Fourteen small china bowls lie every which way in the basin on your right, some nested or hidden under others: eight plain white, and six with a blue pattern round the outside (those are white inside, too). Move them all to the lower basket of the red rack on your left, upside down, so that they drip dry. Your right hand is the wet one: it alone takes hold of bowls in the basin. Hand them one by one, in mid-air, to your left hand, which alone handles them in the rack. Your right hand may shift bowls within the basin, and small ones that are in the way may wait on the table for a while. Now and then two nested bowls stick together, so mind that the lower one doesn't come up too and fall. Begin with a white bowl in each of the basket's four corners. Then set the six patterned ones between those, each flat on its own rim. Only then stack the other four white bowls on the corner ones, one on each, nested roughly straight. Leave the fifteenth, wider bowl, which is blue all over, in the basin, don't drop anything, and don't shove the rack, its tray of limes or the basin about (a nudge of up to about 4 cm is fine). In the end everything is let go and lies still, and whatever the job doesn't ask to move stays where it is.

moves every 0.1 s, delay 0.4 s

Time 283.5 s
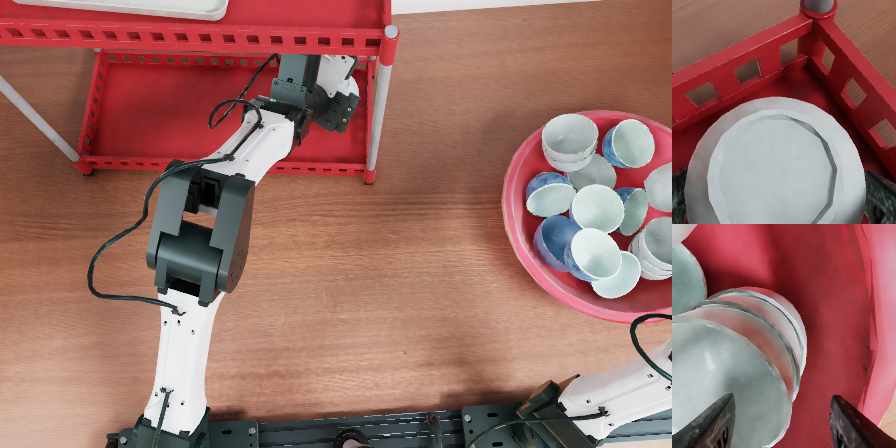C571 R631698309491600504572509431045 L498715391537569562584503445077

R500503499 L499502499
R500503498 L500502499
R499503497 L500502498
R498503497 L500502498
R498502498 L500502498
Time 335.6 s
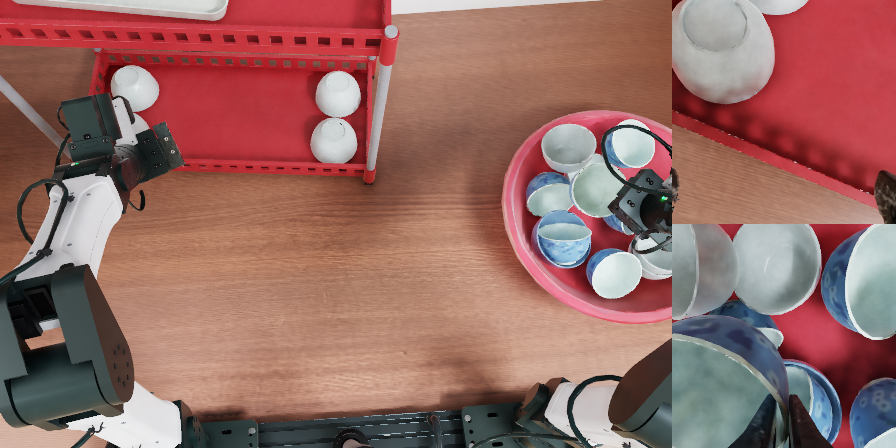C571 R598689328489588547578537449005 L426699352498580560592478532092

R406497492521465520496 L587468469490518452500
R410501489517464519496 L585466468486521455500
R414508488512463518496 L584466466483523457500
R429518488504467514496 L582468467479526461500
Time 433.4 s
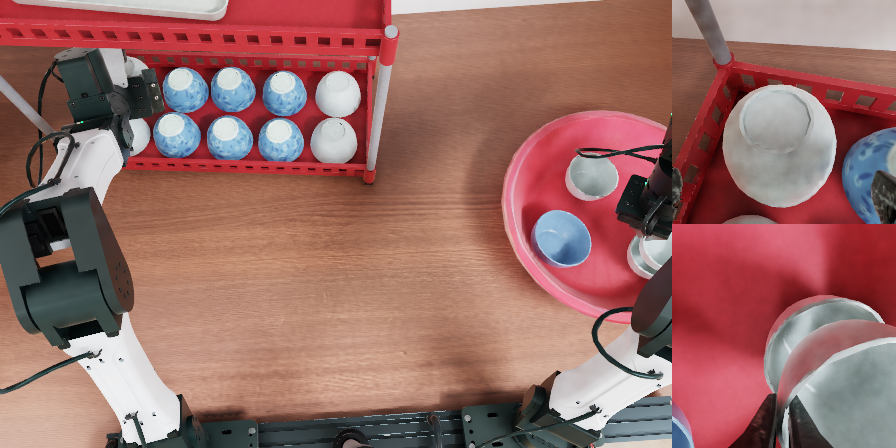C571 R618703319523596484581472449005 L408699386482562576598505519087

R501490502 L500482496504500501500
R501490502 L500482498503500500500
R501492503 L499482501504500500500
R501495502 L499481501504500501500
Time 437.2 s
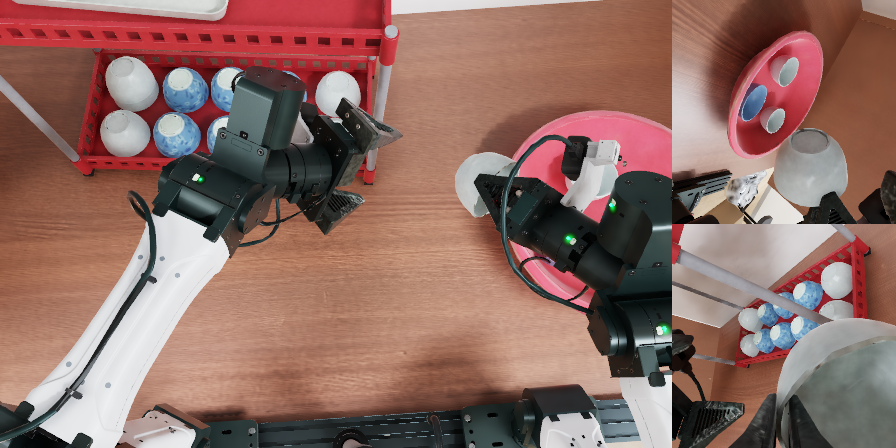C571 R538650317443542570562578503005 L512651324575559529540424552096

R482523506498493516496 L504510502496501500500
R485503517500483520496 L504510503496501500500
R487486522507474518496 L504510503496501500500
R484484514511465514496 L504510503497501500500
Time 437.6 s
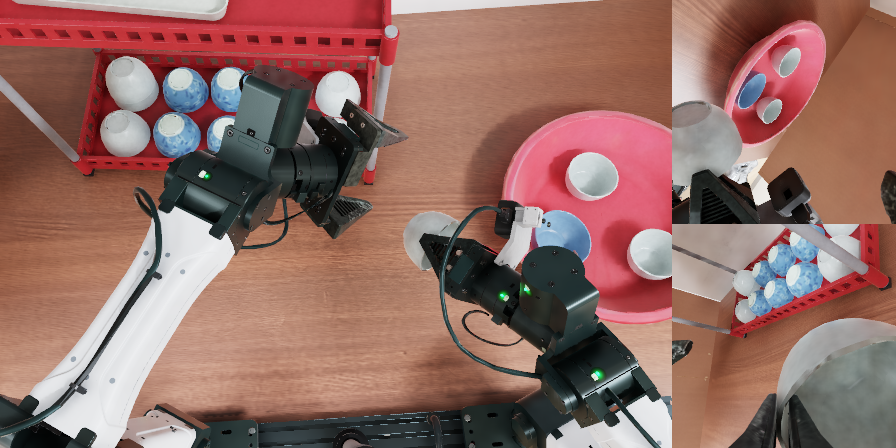C571 R526669308437540567557582505005 L513651323576559527537427557096

R480480506514464509496 L504508502497501500500
R479472503516466505496 L503505501
R485472497514476503496 L502504501
R493482495510486500496 L502505502500499500500
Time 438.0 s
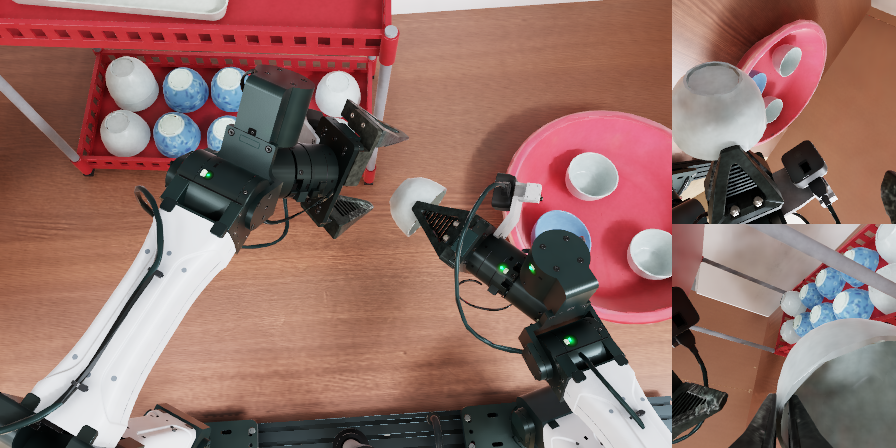C571 R524664319426517566538590520005 L514652323576560526537427558096

R497496493504492499496 L505515504499498502500
R498500496502495499496 L508527505498498504500
R498500497502496499496 L513534505497498505500
R499500498501497499496 L516538505496498505500
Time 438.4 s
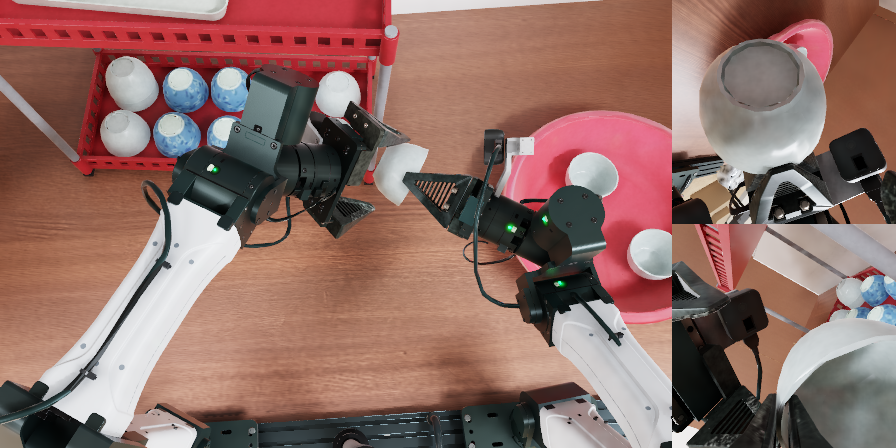C571 R519655323412502547524588542005 L514654323576560524537429559096

L513533503497498505500
R498499498502497500496 L511528502497498504500
R497499497502497500496 L505522500498498504500
R498502498 L500518500498498503500
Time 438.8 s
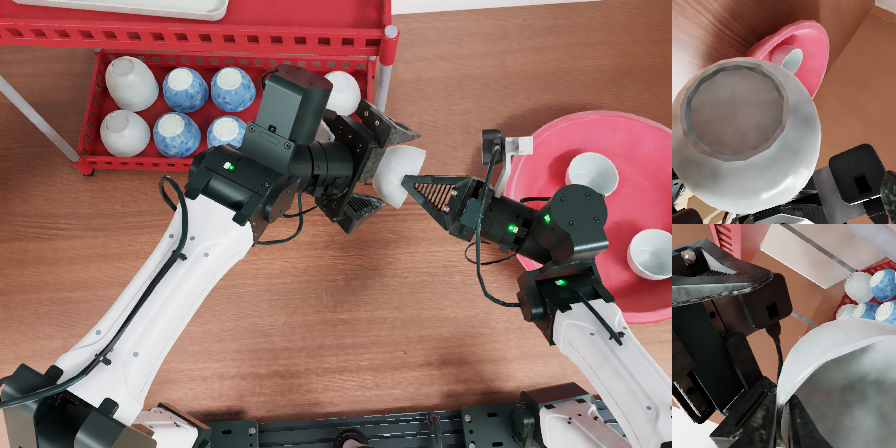C571 R519655322410502544523587544005 L518656325577559525537428558096

R498503499 L494511501501498503500
R499503499 L489505503503498503500
R499502499 L490504503503498503460
R499502499 L492504501503498502460
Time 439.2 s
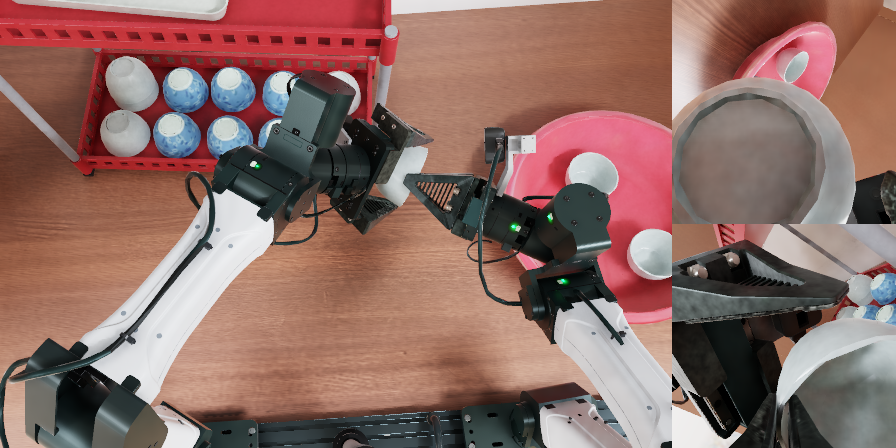C571 R519654323410501544523586545005 L522661327576560524538429559096

R498505497497498500496 L493501502504498502460
R498505497497498500496 L493502502504498502460
R498504497498498500496 L493501502504498502460
R498504497 L493501502504498502490
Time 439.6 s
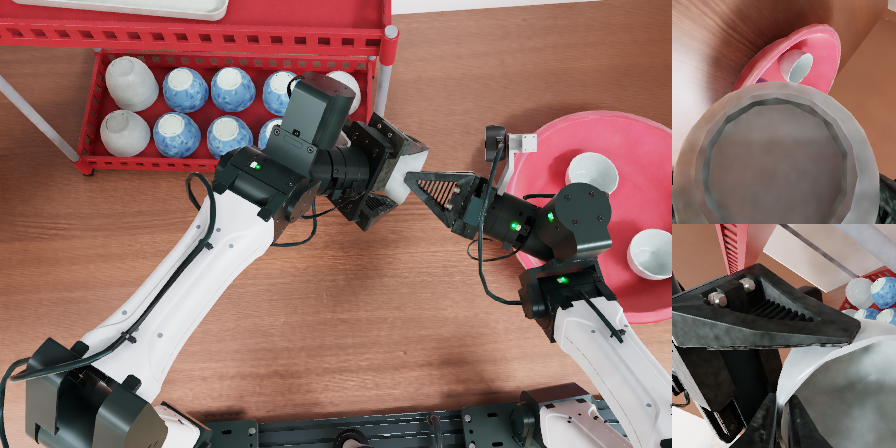C571 R520653323410501544524585547005 L522662326575561524538430560081

R499503497 L494500501504499502490
R499502497 L494499501504499502490
R499502498 L495499502504500502490
R500502499 L496499502503500502490
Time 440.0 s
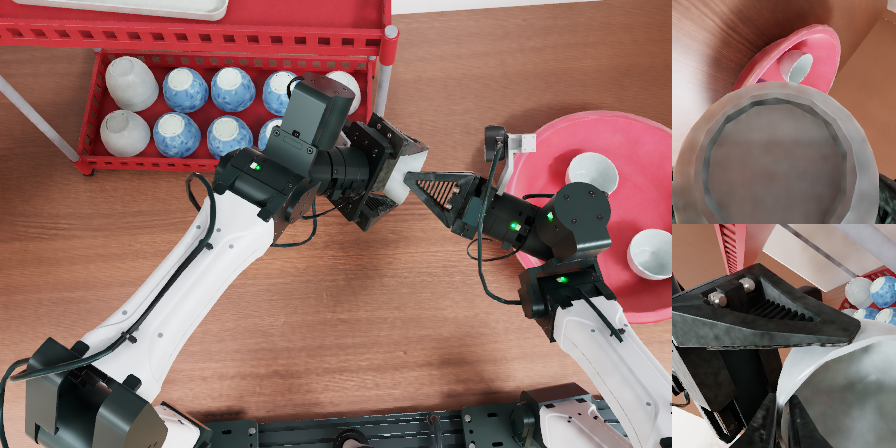C571 R520654323410501544524585547005 L522662326575561524538430560081

R501502500 L497499503503500501490
R501502500 L497499503503500501490
R501502500 L497499503503500501490
R501502500 L497499503
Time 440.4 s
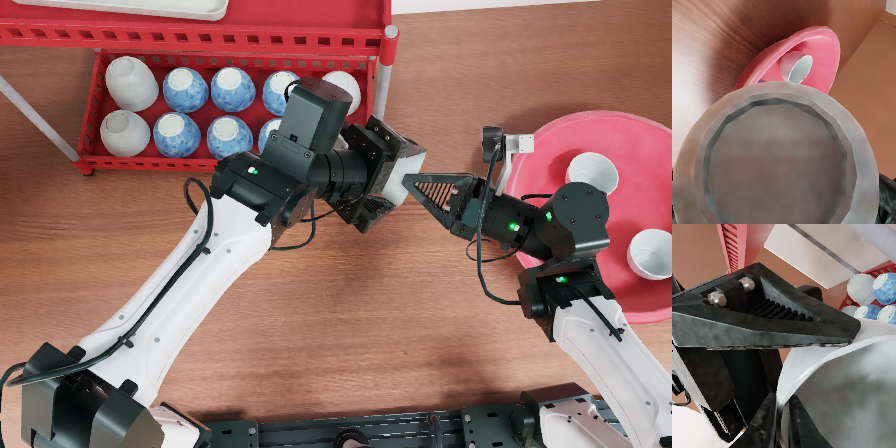C571 R519654323410501543523585547005 L521663326575561525537430560081

R501502500 L497500503
R501502500498501500522 L497500503
R501502501498501500522 L497500503
R502500502500502500515 L499499502
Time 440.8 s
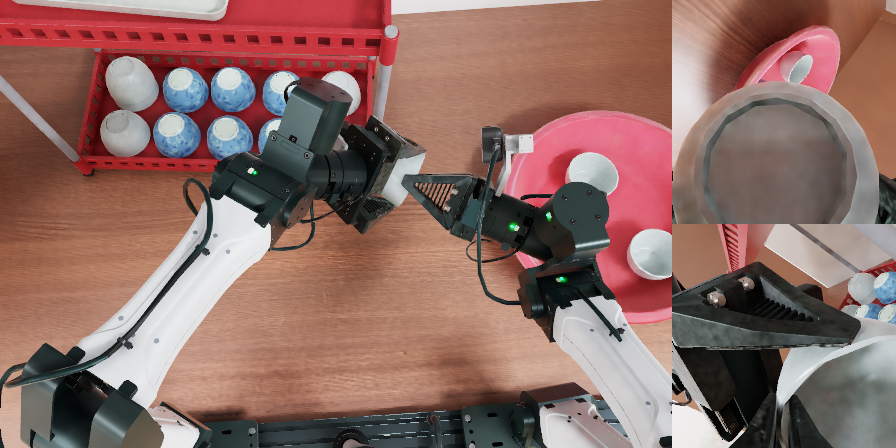C571 R519654322409501542523585547005 L521662326575561525538429560081

R503499504502503500500 L507498493495501497490
R503499504503504500500 L509498490494502496490
R502499504503503499500 L508497491494502496490
R518508497500506498500 L495496495500504498490
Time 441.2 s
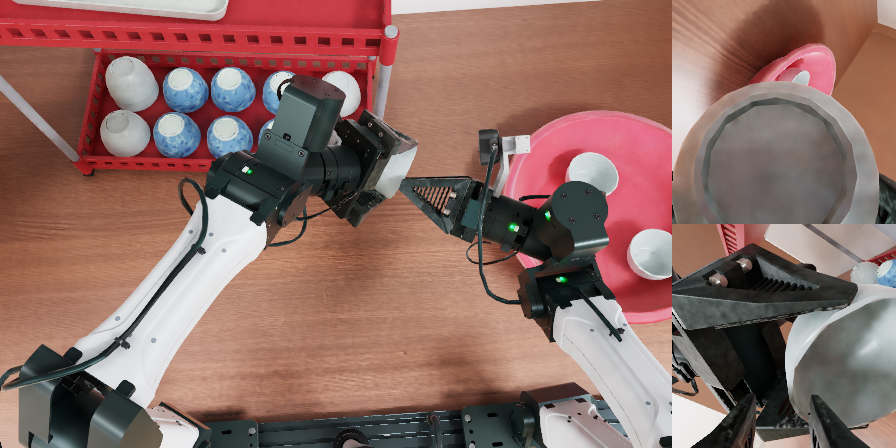C571 R518655321408502540521587544025 L519663329572562530540427555081

R533515491499509496500 L483495498506506499490
R555523493497521489500 L462513504524510511490
R567524498496530483500 L444532510539512523490
R572514502500532475520 L440547510545516533490
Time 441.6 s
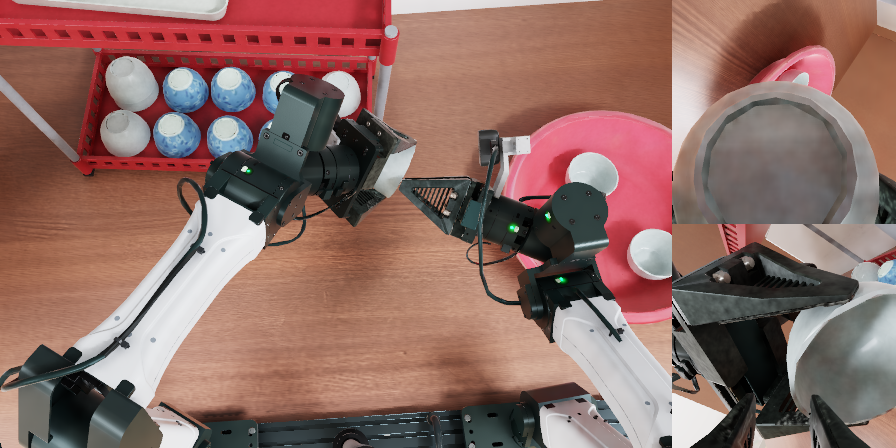C571 R519655321408502540521587544025 L518663329572562530539427556081

R572505507502531468520 L440554509545518540490
R574501510499526460510 L444552512542519543490
R578501510495523454500 L447548514539519544490
R583511510486516451500 L462543532531517541490
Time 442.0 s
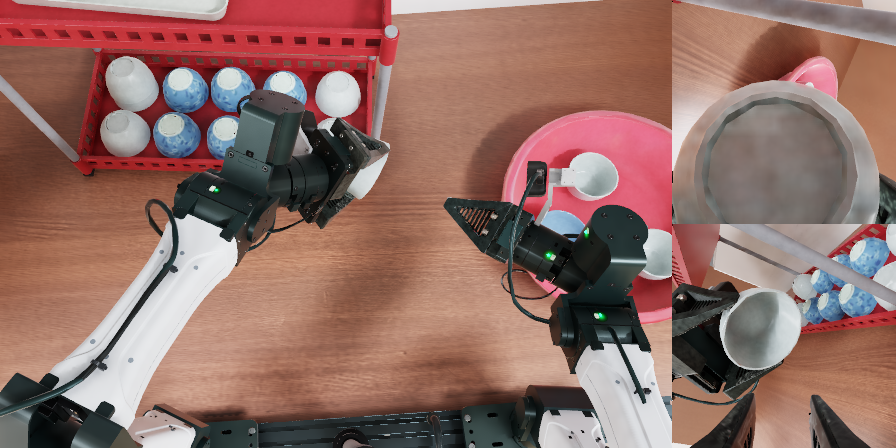C571 R534664318419516556535590525025 L509665329572560537546421540081

R587522509476512451500 L476541546523516538490
R589525508470505453500 L495530573517513532490
R589522505467500455500 L507515593516510527490
R588519503463493459500 L515502599517509524490
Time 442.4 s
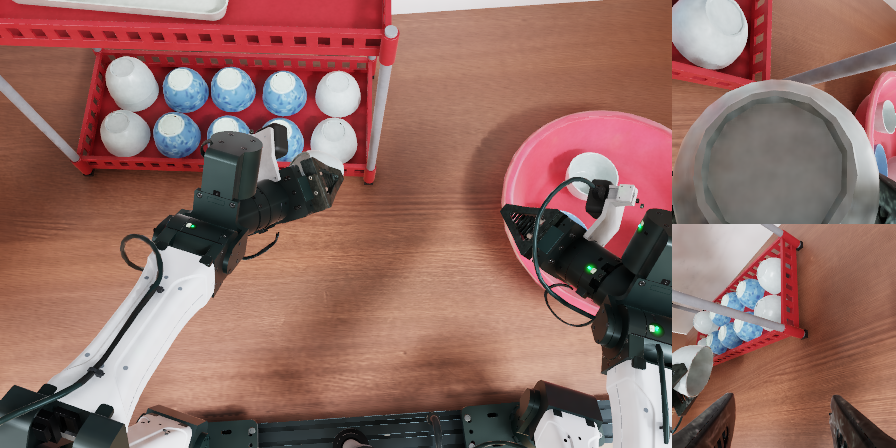C571 R557670317450548572564576494045 L492682333557563553575434498081

R587516501460489463500 L518504591515509523490
R578514501463486471500 L516513576510509522490
R568511500467486477500 L518519566508509521490
R552506502476487484500 L513524551505507518490
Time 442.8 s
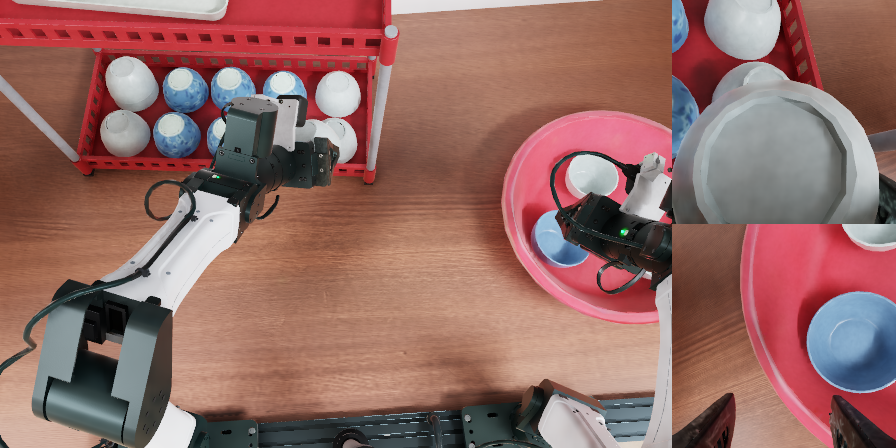C571 R584682318486589544588532464045 L490692356544568559590465473081

R540504504482489490500 L509528541502504515490
R526500503490492494500 L504523524500502511490
R517498503495495496500 L501517514501501507490
R510496502498497497500 L500510508501500505490
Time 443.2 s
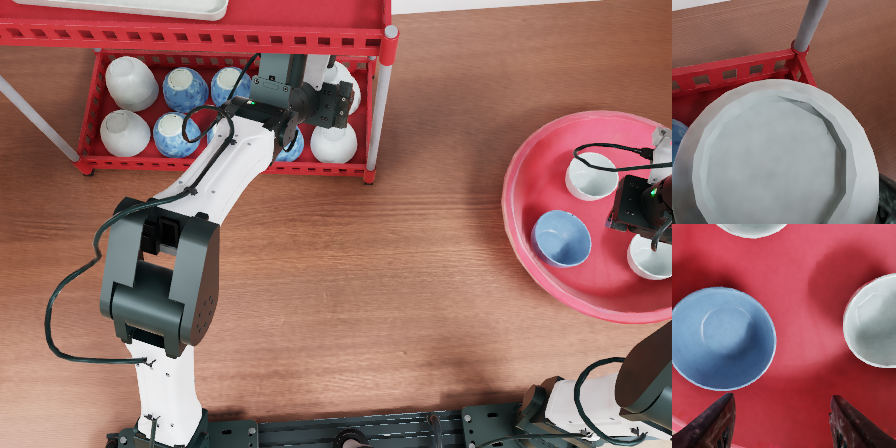C571 R604689318505600504596496471045 L496694380537569563591485462081

R508496503 L501507507501500503490
R507498503 L502507507501500503490
R506498503 L502508506
R505499502 L502508504
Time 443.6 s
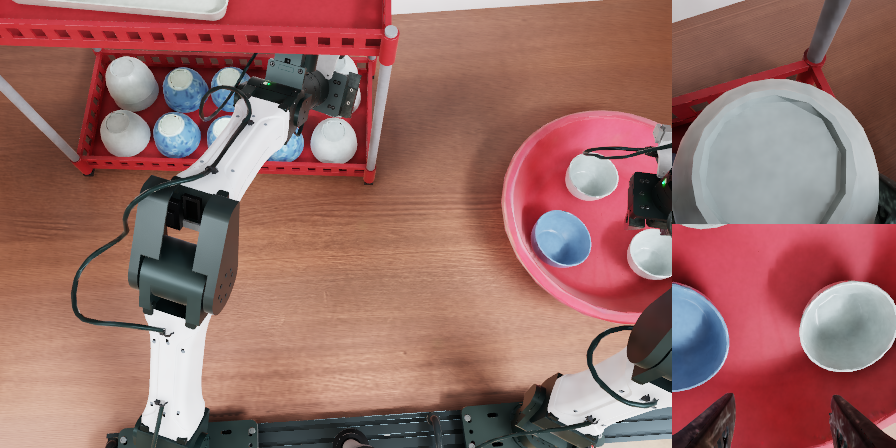C571 R611690318510599493597489478045 L497699386533571562591492460081

R503499501 L501507502
L500504501
hold
hold
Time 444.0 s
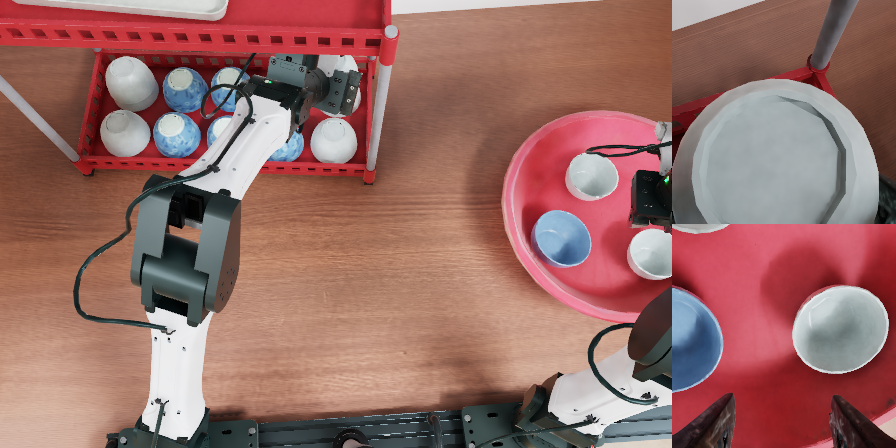C571 R612690319512599493597487480045 L497699388532571563591495460081

hold
hold
hold
hold
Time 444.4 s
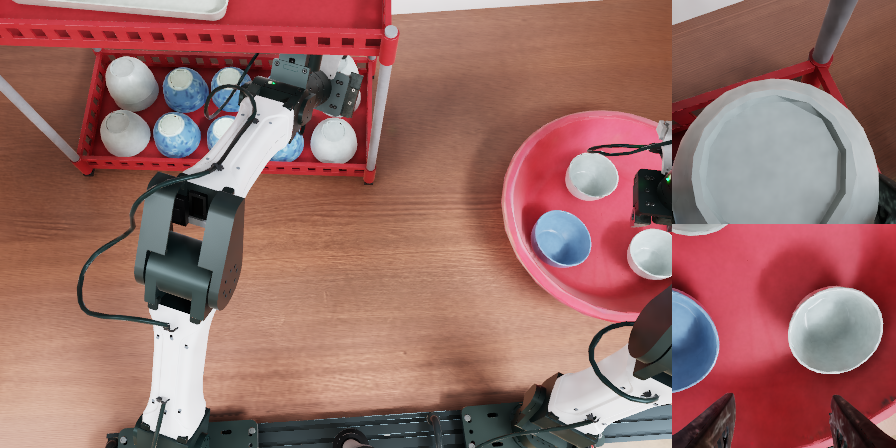C571 R612689319512599493597487480045 L497701388531572562591496459081

R499534497496509489500 L502509504502503502490
R498567495492518479500 L504519508503505504490
R495565487490517483500 L503534503501506505490
R496543483491512490500 L500544495498505505490
R506519487497507494500 L500530496499503504490
R511514490499503496500 L500517498500502502490
R509520487498502499500 L500510498
R507525485497501500500 L500508497
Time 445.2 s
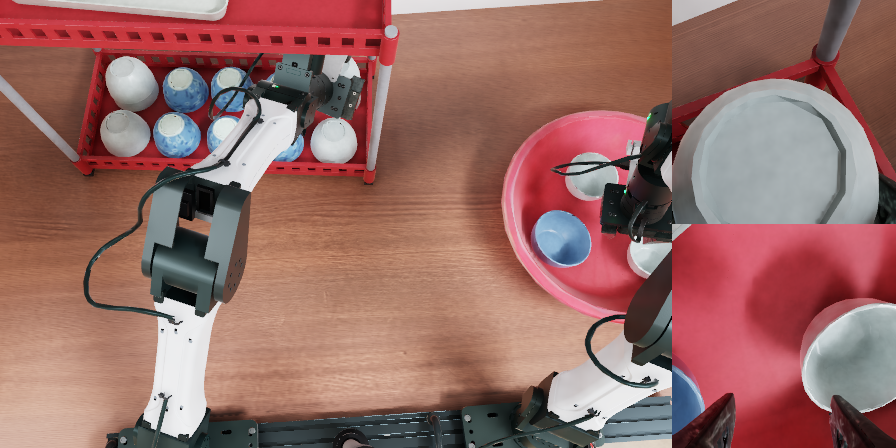C571 R612705319523596485593474473045 L498705390531571563590499456081

R505519492498500500500 L500509496
R505511498500499499500 L500509496
R503506500 L500509496
R501505498 L500509496
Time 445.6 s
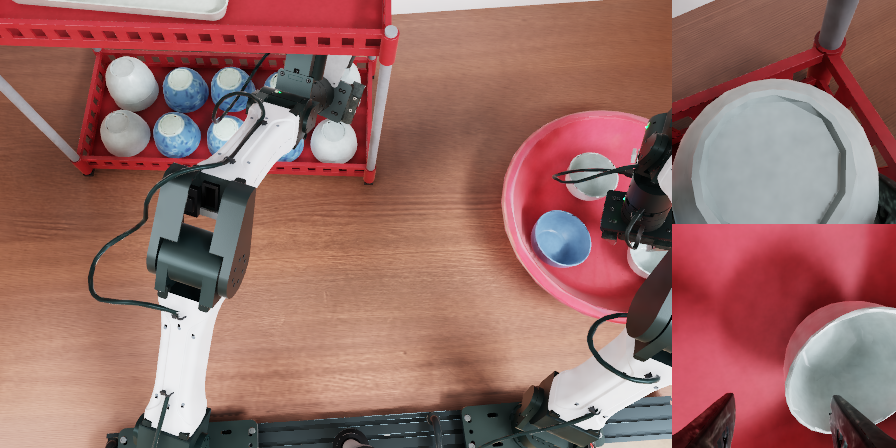C571 R616710317528595484589469468045 L498709391532570564589502454081

R499505496 L499509495
R499505496 L499509495
R499505496 L499508495
R499505496 L500505497
